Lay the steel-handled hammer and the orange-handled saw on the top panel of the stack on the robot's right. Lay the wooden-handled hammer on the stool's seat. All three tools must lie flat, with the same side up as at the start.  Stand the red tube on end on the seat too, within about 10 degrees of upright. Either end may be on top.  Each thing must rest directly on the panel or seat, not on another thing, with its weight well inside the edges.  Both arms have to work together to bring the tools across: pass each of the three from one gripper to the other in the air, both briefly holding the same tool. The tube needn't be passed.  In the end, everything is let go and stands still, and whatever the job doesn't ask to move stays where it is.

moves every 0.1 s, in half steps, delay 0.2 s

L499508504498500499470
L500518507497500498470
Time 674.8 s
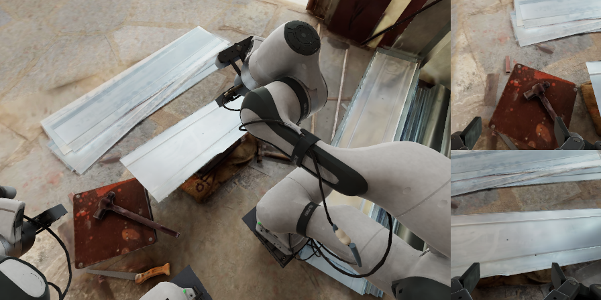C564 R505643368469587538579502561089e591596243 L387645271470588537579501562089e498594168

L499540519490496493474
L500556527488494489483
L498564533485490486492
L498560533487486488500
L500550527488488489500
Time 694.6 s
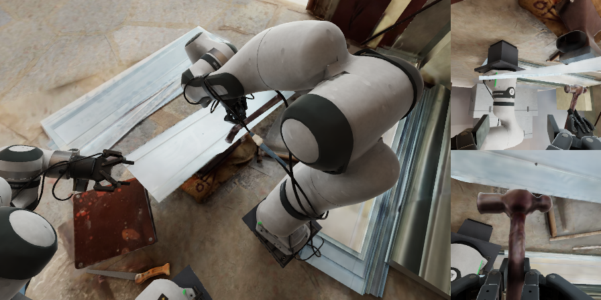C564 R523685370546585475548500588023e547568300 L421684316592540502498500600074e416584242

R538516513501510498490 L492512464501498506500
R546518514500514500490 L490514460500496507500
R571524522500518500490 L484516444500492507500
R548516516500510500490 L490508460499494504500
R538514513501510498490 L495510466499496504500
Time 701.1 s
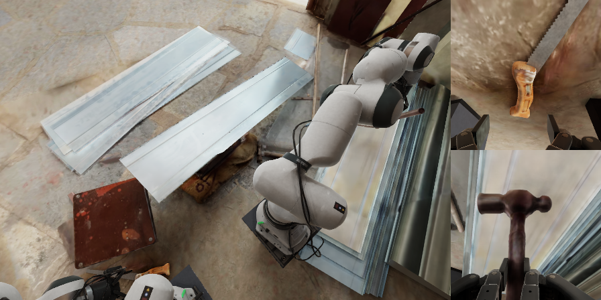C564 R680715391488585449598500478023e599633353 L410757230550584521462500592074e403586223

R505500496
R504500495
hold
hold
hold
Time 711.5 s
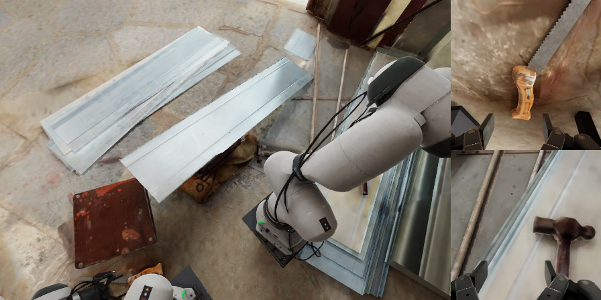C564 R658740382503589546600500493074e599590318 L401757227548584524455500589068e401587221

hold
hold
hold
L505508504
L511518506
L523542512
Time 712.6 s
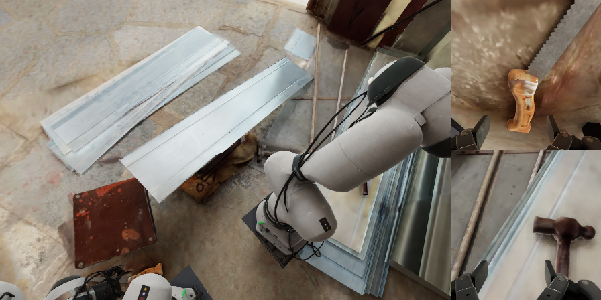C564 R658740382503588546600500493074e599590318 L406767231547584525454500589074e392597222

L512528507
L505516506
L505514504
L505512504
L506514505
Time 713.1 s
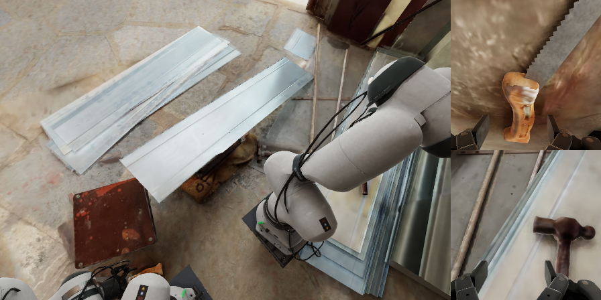C564 R658740382503588546600500494074e599590318 L410773232547584525454500589074e387603222

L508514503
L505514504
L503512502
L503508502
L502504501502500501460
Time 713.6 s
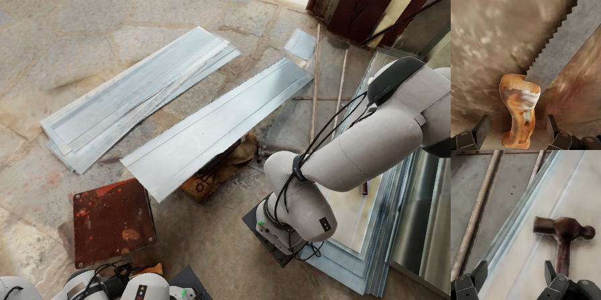C564 R658740382503588546600500494074e599590318 L411776233547584525454500589074e385606221

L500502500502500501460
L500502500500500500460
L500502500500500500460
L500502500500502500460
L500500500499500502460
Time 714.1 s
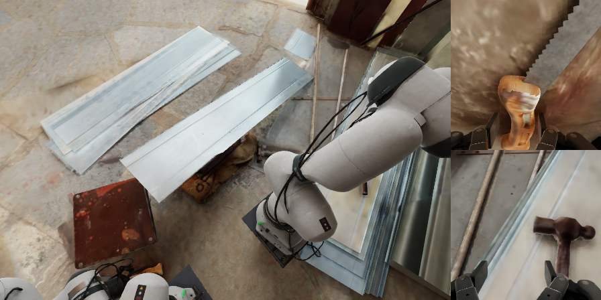C564 R658740382503588546600500494074e599590318 L411777234547584526454499589047e385607221

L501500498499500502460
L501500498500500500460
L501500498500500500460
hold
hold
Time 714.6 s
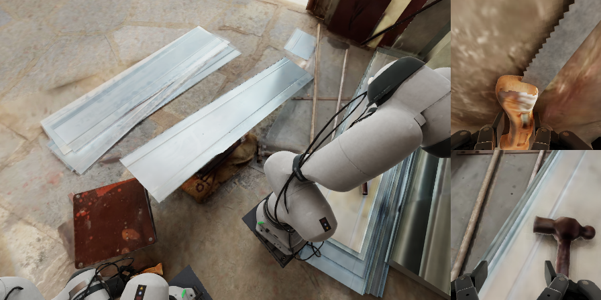C564 R658740382503588546600500494074e599590318 L411777234547585525454499589040e385607221

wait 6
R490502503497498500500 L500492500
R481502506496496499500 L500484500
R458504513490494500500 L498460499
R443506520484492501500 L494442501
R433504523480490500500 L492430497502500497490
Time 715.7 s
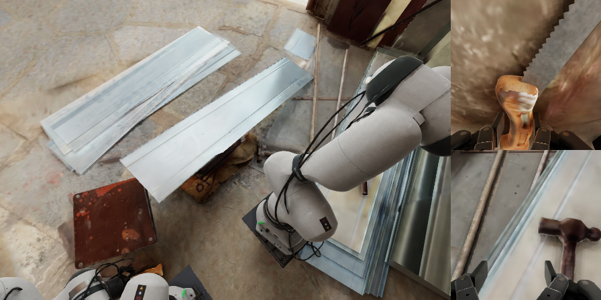C564 R655740383502589545600500496074e598589320 L412776233546585525454499589040e386605221

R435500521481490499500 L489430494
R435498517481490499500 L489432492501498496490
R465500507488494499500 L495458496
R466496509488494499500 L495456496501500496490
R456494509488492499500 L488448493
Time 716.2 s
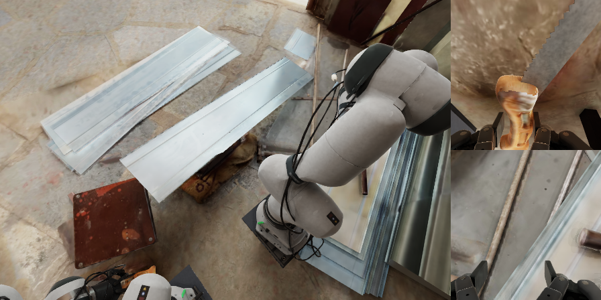C564 R638740389498595531600500505074e588586327 L409760231547584526453499588040e399589221

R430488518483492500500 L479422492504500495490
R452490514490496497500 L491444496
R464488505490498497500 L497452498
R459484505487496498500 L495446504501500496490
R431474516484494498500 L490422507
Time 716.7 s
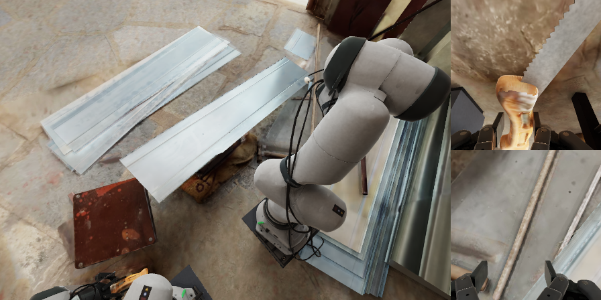C564 R626739392498598522599500511074e577583331 L406747229549583527453499588040e412579218

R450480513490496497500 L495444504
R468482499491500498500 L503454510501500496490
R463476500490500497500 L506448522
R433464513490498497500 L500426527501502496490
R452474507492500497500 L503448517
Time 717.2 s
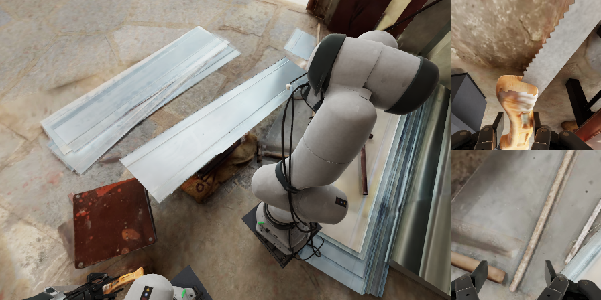C564 R613734394498599512599500515074e568580330 L405734231551581529452499588040e425573214

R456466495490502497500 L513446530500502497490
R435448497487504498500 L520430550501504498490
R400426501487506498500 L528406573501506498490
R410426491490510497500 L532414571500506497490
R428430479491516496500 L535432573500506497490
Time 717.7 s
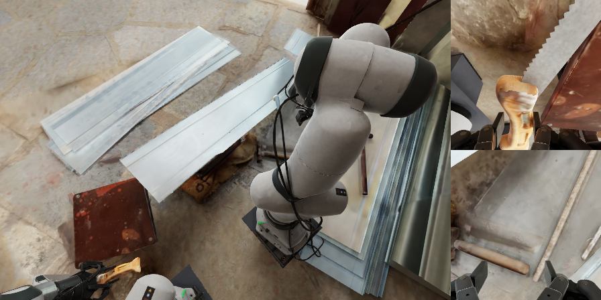C564 R595722396499600502599501514074e559574321 L407717241553580528455498589040e443568211

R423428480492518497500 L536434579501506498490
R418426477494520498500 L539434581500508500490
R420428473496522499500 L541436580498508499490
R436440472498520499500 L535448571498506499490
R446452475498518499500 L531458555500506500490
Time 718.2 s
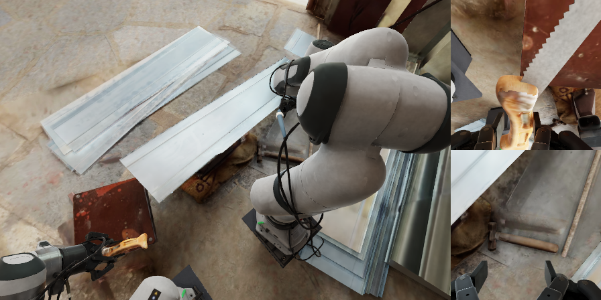C564 R573703391500600495600500498074e556568299 L416700261555580524461499592040e462568206

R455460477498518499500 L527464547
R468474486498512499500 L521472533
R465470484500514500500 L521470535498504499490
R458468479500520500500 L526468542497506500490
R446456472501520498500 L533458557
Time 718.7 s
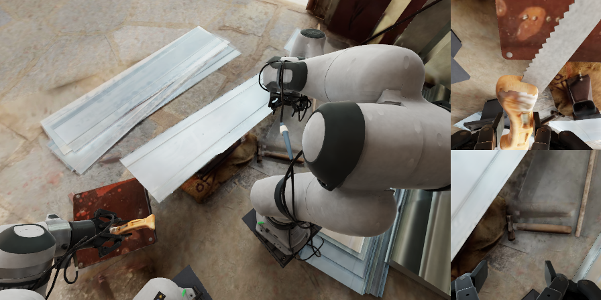C564 R560692385499600494598500483074e555568283 L423691273555581522464499593040e468569204

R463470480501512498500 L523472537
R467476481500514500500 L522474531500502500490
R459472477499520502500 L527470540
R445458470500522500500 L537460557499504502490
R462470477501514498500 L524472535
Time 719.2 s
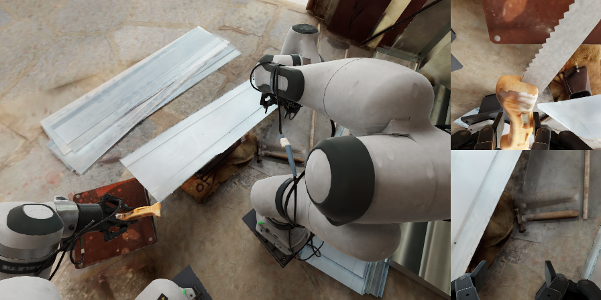C564 R549684379498600494594500467074e555569273 L428685284555581520467499594040e470569203

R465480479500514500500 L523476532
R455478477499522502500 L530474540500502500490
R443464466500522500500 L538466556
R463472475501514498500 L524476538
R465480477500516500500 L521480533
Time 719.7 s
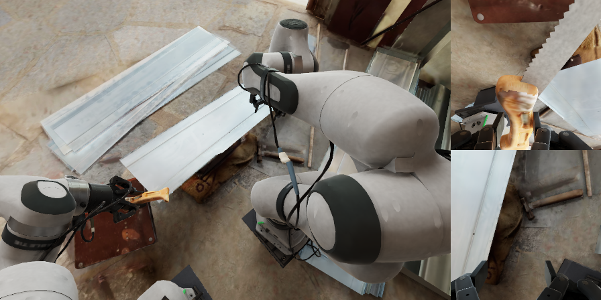C564 R537676372497600494587500451074e555572263 L436678295554582518469499595040e471569203

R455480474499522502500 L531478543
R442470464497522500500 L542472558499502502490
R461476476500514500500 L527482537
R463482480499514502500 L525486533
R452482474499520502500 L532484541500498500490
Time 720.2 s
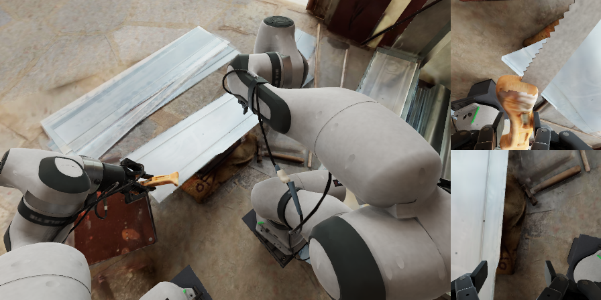C564 R525669364496600494578499437074e555576253 L443673306553583518470499595040e470569204

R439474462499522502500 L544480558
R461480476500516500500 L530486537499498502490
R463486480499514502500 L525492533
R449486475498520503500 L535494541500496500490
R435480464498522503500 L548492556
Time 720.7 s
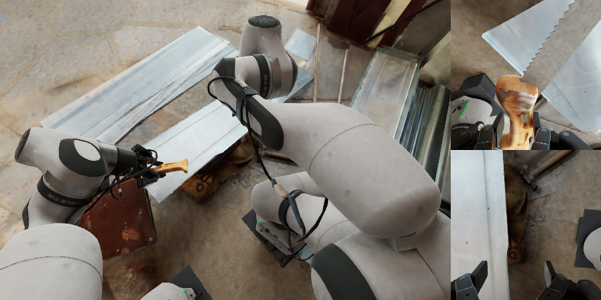C564 R514665357494600494567500426074e556579248 L450671316552584518468499595040e469568207

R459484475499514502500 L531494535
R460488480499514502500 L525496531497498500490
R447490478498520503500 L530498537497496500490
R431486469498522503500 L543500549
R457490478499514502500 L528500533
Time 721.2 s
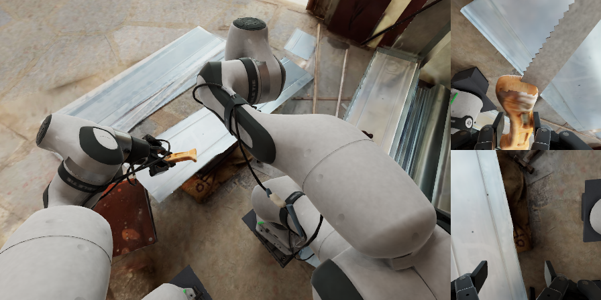C564 R500662349490599493552499415074e556581245 L459671328551584519465500594040e466568211

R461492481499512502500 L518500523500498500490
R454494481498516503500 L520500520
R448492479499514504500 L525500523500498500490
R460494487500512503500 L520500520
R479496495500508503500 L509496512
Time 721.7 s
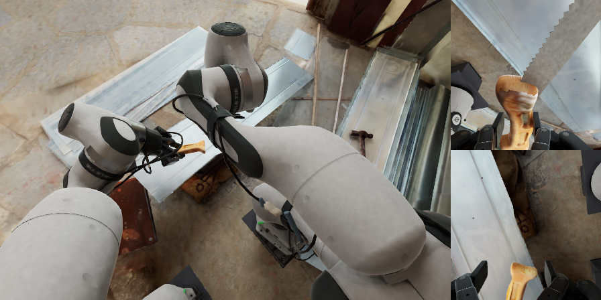C564 R487660343487599493540499408074e555582243 L465673335550584520464499593040e463568216

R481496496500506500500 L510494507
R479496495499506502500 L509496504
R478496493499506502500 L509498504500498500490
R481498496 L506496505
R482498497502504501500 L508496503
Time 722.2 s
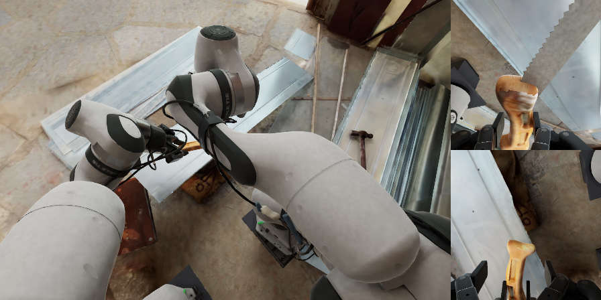C564 R483659341485599494535499406074e555582242 L466673337550584520463499593040e462568217

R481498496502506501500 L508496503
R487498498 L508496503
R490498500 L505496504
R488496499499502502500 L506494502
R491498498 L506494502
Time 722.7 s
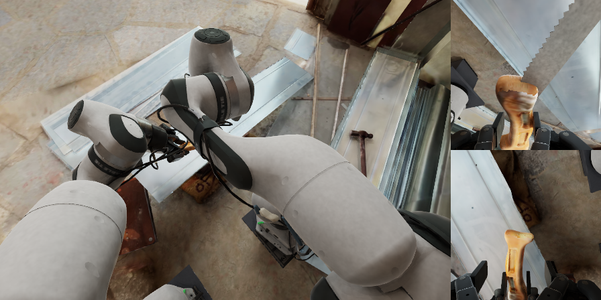C564 R479659340484599494532500405074e554583242 L466673337549584521462499593040e462568218

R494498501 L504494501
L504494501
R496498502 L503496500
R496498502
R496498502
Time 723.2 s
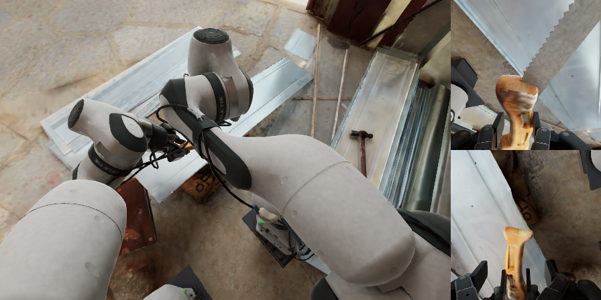C564 R478659340484598494531499405074e554582243 L467673338550584521463499593040e462568218

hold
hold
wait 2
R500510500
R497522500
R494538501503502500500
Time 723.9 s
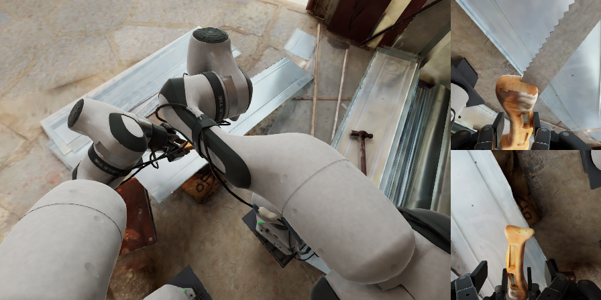C564 R478659340484598494531499405074e554582243 L467673338550584521463499593040e462568218

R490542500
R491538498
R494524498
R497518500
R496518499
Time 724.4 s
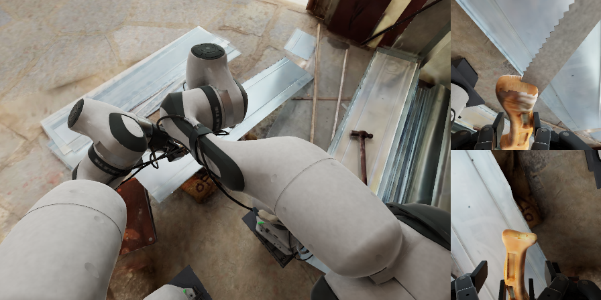C564 R477668340484599495530500405074e554581244 L467673337550584521463499593040e462568218

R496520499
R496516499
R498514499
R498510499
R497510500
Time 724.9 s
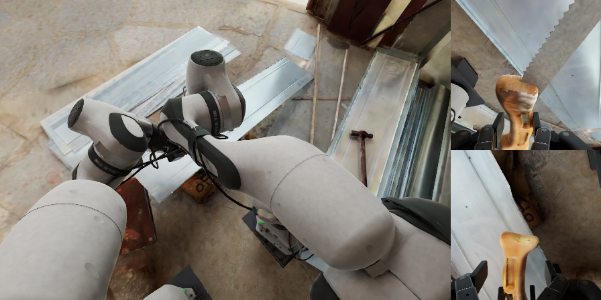C564 R476672340484599495530500405074e553580245 L467673337550584521463499593040e462568218

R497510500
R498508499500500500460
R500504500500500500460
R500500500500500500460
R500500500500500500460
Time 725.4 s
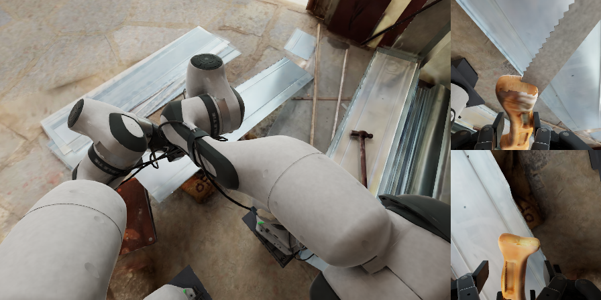C564 R476674340484599495530500405067e553580246 L467673337550584521463499593040e462568218

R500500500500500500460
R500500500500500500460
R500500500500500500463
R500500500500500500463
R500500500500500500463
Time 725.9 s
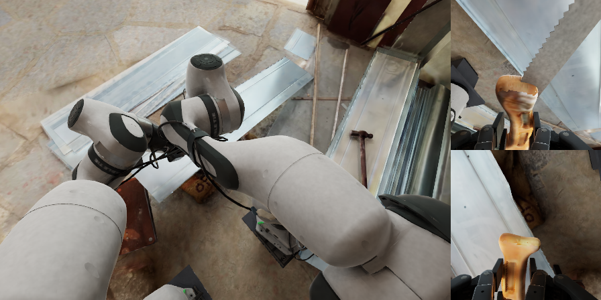C564 R476674340484599495530500405037e553580246 L467673337550584521463499593040e462568218

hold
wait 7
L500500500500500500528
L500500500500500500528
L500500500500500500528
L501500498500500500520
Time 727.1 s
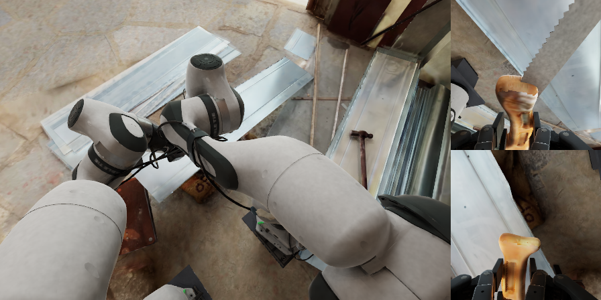C564 R476674340484599495530500405037e552580246 L467673337550584521463499593044e462568218

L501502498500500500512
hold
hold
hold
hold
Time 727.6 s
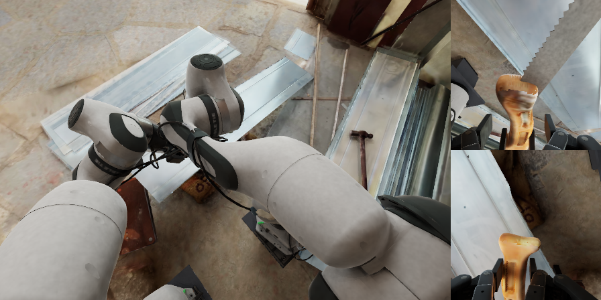C564 R476674340484599495530500405037e552580246 L467672337550584521463499593068e463568217

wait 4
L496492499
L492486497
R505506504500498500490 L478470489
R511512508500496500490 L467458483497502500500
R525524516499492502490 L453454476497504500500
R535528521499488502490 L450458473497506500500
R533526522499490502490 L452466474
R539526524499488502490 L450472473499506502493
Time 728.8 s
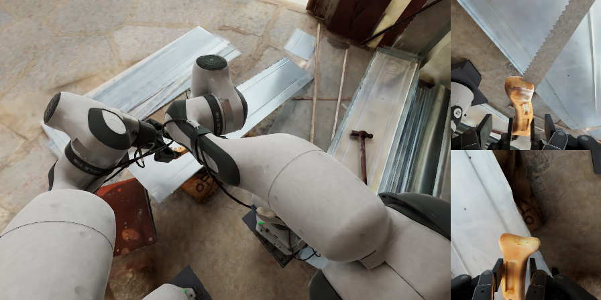C564 R479677342484598494534500406037e552579247 L460664334549585520464499593068e465568213

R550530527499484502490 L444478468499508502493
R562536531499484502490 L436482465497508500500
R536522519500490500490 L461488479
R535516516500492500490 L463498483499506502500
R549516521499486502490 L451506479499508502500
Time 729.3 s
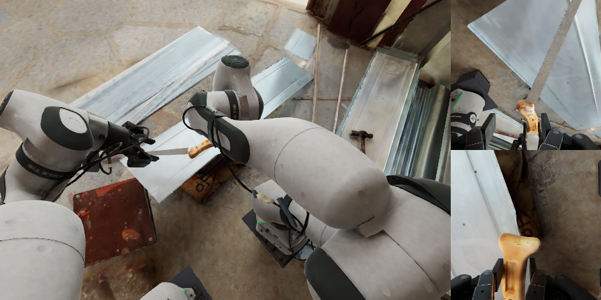C564 R491684348483598491545500411037e552576252 L445658326550585517469499595060e464568212

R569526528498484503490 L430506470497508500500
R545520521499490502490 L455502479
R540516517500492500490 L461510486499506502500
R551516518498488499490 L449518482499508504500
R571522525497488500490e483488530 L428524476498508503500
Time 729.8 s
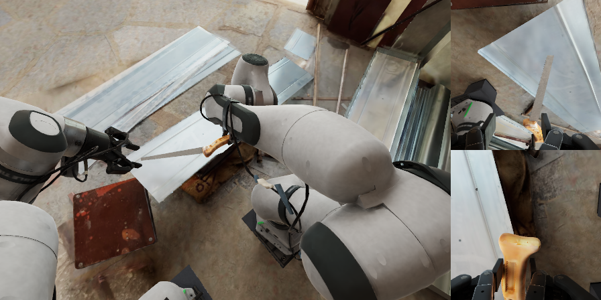C564 R502688353482598489554500416037e551574257 L434658321550586514474499597060e460567214

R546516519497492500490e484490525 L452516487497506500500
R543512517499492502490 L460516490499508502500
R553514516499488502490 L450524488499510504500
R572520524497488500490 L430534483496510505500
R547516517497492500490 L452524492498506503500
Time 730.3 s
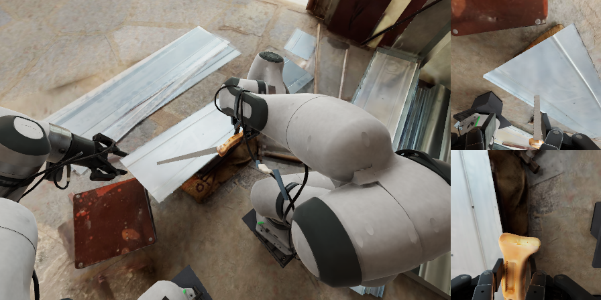C564 R516692357482597486562500422037e549572262 L421664317548587510481499598060e455567217

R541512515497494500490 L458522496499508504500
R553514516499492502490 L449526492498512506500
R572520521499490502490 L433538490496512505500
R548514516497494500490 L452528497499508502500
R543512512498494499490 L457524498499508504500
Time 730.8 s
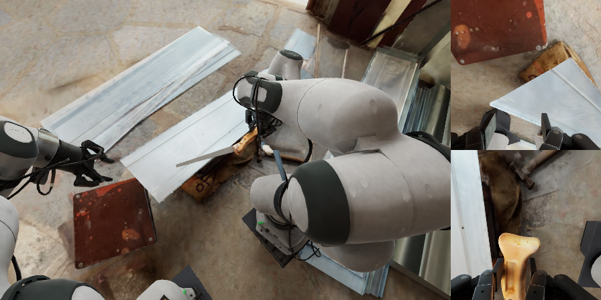C564 R531696362482597484568500427037e549570270 L407671314545589505490499599060e447568222

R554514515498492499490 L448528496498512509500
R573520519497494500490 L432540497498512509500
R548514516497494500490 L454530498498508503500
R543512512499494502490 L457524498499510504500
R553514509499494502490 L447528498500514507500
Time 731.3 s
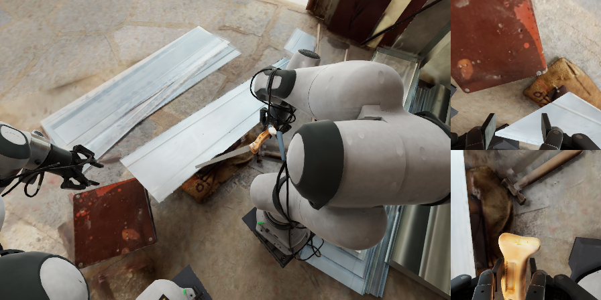C564 R545700366482597481572500431037e550568280 L394680314541591501499499600060e438571228

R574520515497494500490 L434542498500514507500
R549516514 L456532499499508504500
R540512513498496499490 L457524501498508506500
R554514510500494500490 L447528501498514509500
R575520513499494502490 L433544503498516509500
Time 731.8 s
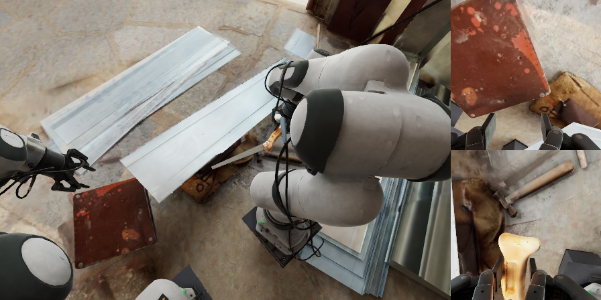C564 R558703369482596479575500434037e552567289 L382687314536593498509499600060e430574233

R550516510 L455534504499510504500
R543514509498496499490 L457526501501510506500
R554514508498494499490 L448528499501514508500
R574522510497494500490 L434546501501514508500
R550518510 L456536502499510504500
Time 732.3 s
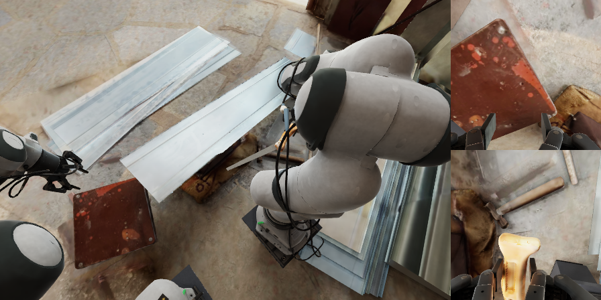C564 R572707372483596479578500437037e555568297 L370695314529595495521499598060e423578237

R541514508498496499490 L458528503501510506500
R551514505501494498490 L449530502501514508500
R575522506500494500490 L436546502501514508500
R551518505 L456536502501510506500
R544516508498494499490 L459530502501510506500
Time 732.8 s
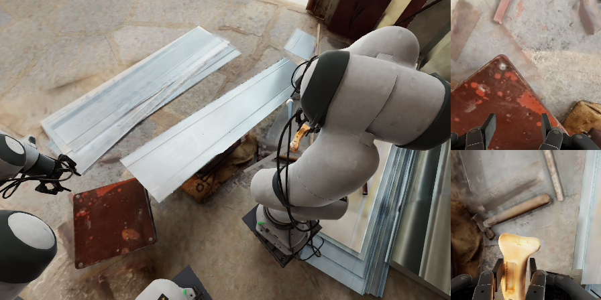C564 R587711374483596478580500440037e558569306 L357704315523597494532499595060e416583241

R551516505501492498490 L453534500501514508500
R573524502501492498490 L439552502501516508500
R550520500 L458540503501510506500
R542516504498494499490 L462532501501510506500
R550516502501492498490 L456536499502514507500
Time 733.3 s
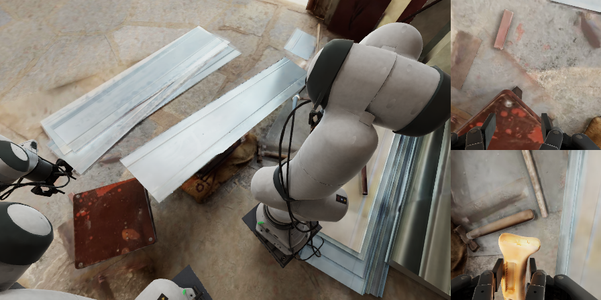C564 R602716375485596478583500444037e563572315 L345715316516598494543499590060e409590245

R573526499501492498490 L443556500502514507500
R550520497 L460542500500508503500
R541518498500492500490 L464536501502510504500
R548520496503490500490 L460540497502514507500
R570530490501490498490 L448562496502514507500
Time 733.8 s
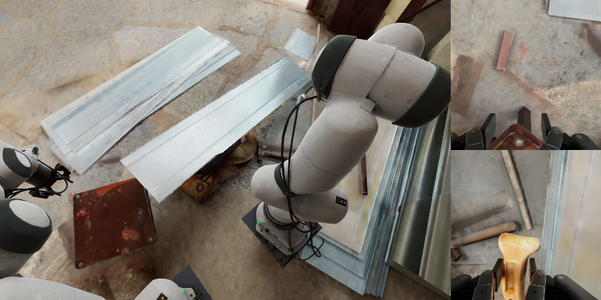C564 R616720375487597478586500450037e568576322 L335724317511599495553499585060e403598248

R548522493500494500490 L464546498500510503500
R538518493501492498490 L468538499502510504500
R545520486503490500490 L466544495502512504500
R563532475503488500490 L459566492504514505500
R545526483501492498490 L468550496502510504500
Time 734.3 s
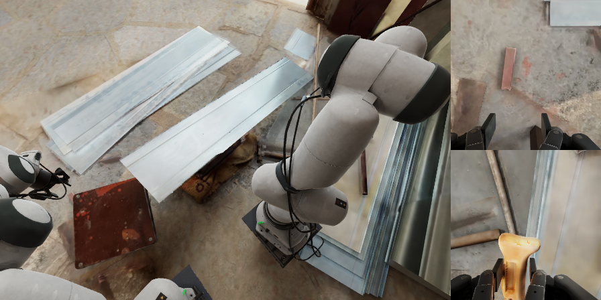C564 R629725373490597479590500457037e572579326 L326735316506600497562499578060e398605250

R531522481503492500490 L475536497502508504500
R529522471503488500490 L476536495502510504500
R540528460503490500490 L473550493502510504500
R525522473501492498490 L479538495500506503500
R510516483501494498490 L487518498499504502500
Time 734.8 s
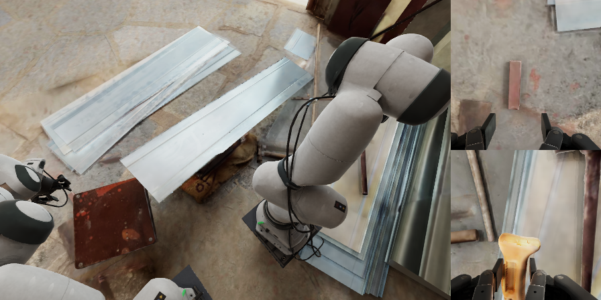C564 R641732366493598481594500465037e578582328 L319748315503600499570499572060e393613251

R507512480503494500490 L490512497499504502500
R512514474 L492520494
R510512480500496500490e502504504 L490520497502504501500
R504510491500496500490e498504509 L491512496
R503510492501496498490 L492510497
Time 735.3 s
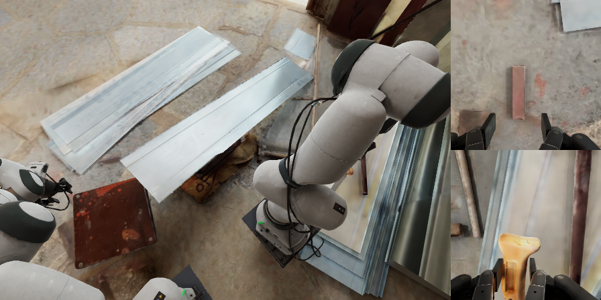C564 R645735360495598482595500469037e581583328 L316753315501600500572499569060e390618251

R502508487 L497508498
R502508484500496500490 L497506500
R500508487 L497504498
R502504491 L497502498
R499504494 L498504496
